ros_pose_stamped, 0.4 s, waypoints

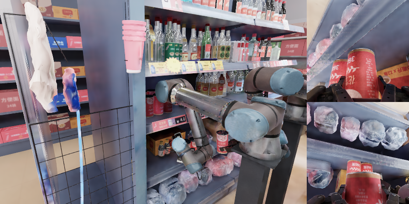R 233 142 153, 84 21 -49, -25 97 0, 65. L 444 240 71, 42 -70 -58, 86 51 0, 63. Camera -201 1040 702, 75 -60 -27, -63 -78 -1
right_pose: {position: {x: 0.2333, y: 0.1419, z: 0.1529}, orientation: {x: -0.108, y: 0.857, z: 0.062, w: 0.499}}
right_gripper: {position: 0.0647}
left_pose: {position: {x: 0.4440, y: 0.2398, z: 0.0705}, orientation: {x: 0.438, y: 0.773, z: -0.228, w: 0.399}}
left_gripper: {position: 0.0632}

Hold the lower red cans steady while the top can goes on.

right_pose: {position: {x: 0.2951, y: 0.1170, z: 0.2019}, orientation: {x: -0.085, y: 0.856, z: 0.053, w: 0.506}}
right_gripper: {position: 0.0241}
left_gripper: {position: 0.0229}
